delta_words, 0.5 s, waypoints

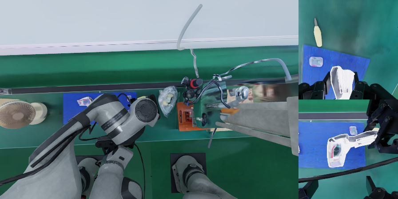R -140 645 -127, -3 89 46, 100 0 6, 88. L -76 688 -17, -19 98 -4, 25 1 -97, 43. Camera 797, 1 100 8, 100 -1 0

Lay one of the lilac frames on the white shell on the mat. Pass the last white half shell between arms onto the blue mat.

R right 88 up 66 near 73 tipnear 17 cw 10 close 1 L left 104 down 46 away 57 ccw 34 tipright 1 close 40
